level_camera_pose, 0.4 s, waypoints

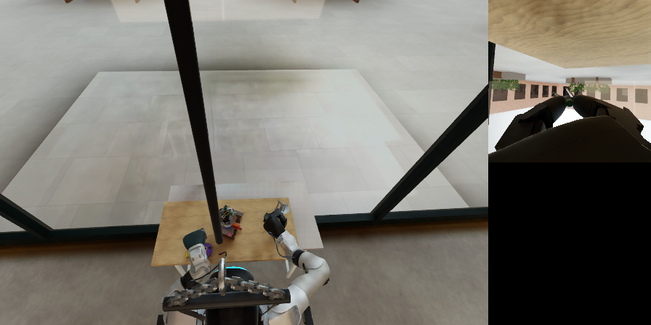R 167 904 479, 39 44 81, -91 4 42, 9, tips -24 72 122, -24 87 120, -58 39 54. L -150 932 343, 25 97 5, -15 -1 99, 67, tips 18 38 127, 19 113 127, 46 35 50. Camera 1056, 1 75 66, 100 -1 0
R542726370539544581409504542009t500500500i500500500m500500500 L462733336525597505485499599067t500500500i500500500m500500500

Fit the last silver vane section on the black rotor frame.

R529698358526577559423480560000 L462733336525597505485499599074t500501500i500499500
